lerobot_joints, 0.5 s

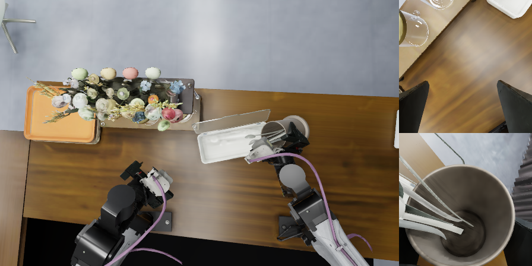R joints 33 69 42 1 18 -37, 345 -173 186, 89 20 -41, 44 -62 65, 83. L joints -26 55 66 -60 1 24, 215 216 241, 59 -31 -75, -68 -68 -25, 87. Camera 307 -1 925, 5 11 -99, 0 -99 -11
{"right_j1.pos": 32.7, "right_j2.pos": 68.6, "right_j3.pos": 41.5, "right_j4.pos": 1.4, "right_j5.pos": 18.1, "right_j6.pos": -36.7, "right_grip.pos": 96, "left_j1.pos": -26.4, "left_j2.pos": 54.7, "left_j3.pos": 65.9, "left_j4.pos": -59.7, "left_j5.pos": 0.8, "left_j6.pos": 23.5, "left_grip.pos": 99}

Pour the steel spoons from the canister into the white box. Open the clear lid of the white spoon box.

{"right_j1.pos": 33.4, "right_j2.pos": 70.0, "right_j3.pos": 41.2, "right_j4.pos": 1.0, "right_j5.pos": 20.0, "right_j6.pos": -37.4, "right_grip.pos": 69, "left_j1.pos": -26.2, "left_j2.pos": 53.6, "left_j3.pos": 64.8, "left_j4.pos": -60.3, "left_j5.pos": 1.7, "left_j6.pos": 25.0, "left_grip.pos": 100}
